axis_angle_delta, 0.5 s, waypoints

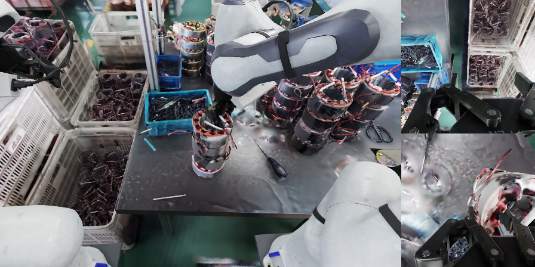R 365 -115 229, 1 -2 -100, -63 77 -2, 46. L 349 356 383, 45 -3 -89, -1 100 -4, 88. Camera -105 -1 719, 65 -6 -76, -6 -100 3

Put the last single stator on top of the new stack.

right position: 0.0 0.0 4.0; rotation: 0.94 0.02 -0.34 1.4; gripper: 6.8
